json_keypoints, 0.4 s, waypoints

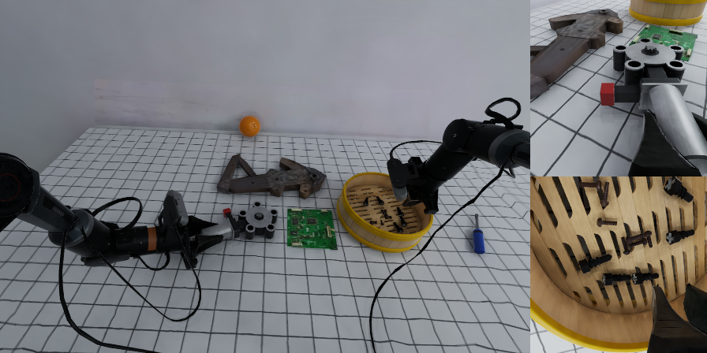R 440 -342 70, 24 -2 -97, 97 -5 24, 20. L 344 129 33, 40 -84 -37, -90 -44 1, 29. Camera 23 30 512, 74 -2 -68, 1 -100 4
{"right": {"points": [411.1, -339.6, 186.0, 420.5, -341.4, 64.7, 459.0, -343.6, 74.3]}, "left": {"points": [295.7, 229.8, 77.3, 321.9, 118.8, 32.8, 365.9, 140.1, 32.4]}}

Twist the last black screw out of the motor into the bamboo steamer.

{"right": {"points": [411.1, -339.7, 185.9, 420.7, -341.5, 64.7, 458.9, -343.7, 74.1]}, "left": {"points": [298.0, 229.9, 66.2, 339.3, 125.0, 23.8, 357.1, 133.9, 23.8]}}
